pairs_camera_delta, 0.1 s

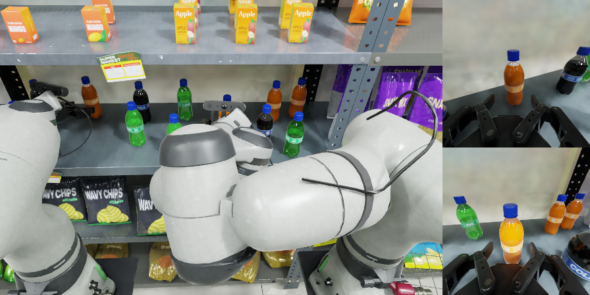R 16 -90 1068, 9 -31 95, 99 8 -7, 88. L -498 -148 1131, 34 -26 90, 93 25 -28, 88. Camera 690, 2 -77 -64

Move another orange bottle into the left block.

R: position x=+0 y=-4 z=+5 rotation rx=-0.1 ry=-0.1 rz=-0.2 | L: position x=-3 y=+6 z=-7 rotation rx=-0.1 ry=+0.1 rz=+0.3 grip=+1
